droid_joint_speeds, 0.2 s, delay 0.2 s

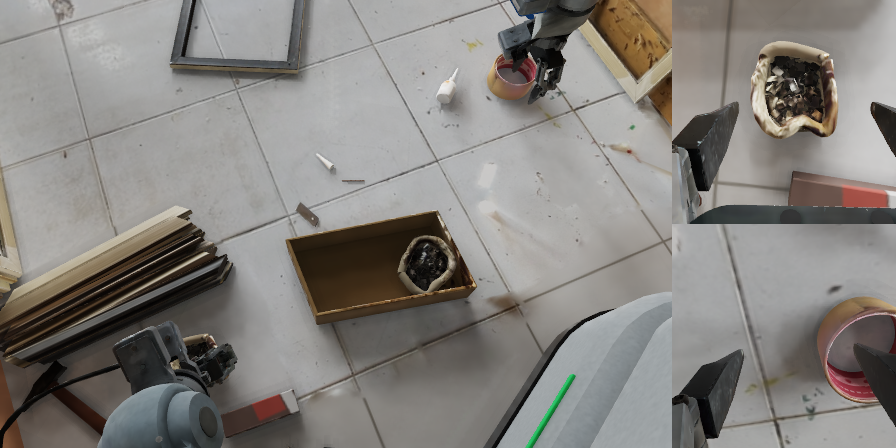R joints 21 38 -134 69 73 -3 -20, 320 -528 83, 0 1 -100, 80 -61 -1, 74. L joints 44 -44 26 -90 -63 43 -19, 438 201 101, 35 -15 -92, -40 -91 0, 83. Camera 219 147 864, 23 -30 -93, -78 -62 0

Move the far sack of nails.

[-0.04, -0.03, 0.02, -0.08, 0.03, 0.04, -0.04, 0.27, -0.22, 0.02, 0.29, 0.07, -0.18, -0.11, -0.05, 0.18]
